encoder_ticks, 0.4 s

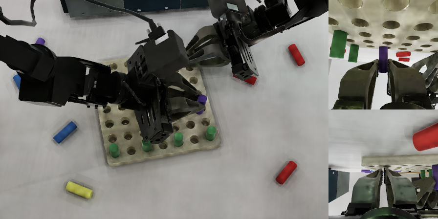R joints 9 49 4 68 64 -139, 401 -31 28, -17 82 -55, -98 -18 3, 2. L joints -29 34 34 -112 44 150, 314 -44 46, 12 -81 -58, 97 21 -8, 12. Camera -1 5 702, 42 0 -91, 0 -100 0
2151,2605,2089,2822,2782,472,2,1717,2440,2437,772,2553,3750,12

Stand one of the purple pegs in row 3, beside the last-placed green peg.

2159,2615,2091,2810,2760,472,1,1720,2448,2422,783,2547,3741,0
